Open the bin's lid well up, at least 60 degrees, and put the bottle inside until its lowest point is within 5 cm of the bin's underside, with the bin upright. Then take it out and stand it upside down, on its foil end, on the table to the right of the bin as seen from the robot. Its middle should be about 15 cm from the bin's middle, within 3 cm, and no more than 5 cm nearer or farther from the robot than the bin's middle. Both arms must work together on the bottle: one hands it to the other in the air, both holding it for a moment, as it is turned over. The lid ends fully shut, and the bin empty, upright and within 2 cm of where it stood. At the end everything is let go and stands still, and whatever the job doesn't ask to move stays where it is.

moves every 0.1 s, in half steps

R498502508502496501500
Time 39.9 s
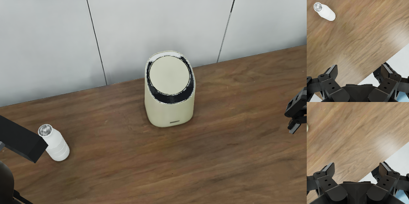C558 R574623310501600498588498453085 L454620280502600500589499454085

R487508532504488501500
R474518565510476503500
R450530605515460504500
R426544641524444504500
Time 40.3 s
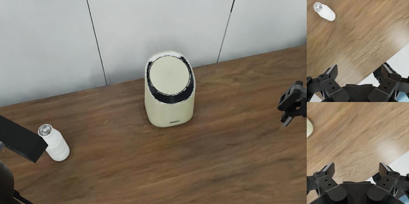C558 R571625316500600502592501461085 L454620280502600500589499454085

R397556669529428506500
R370570686536416506500
R341582691538408504500
R368568646530426504500
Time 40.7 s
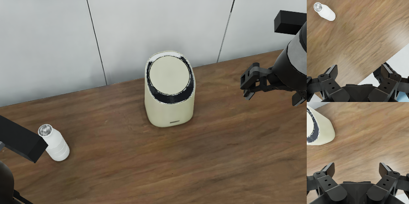C558 R558632338495599516600506493085 L454620280502600500589499454085

R352576638531424502500
R337580623532424503500
R320588616534420503500
R312592604535418501500
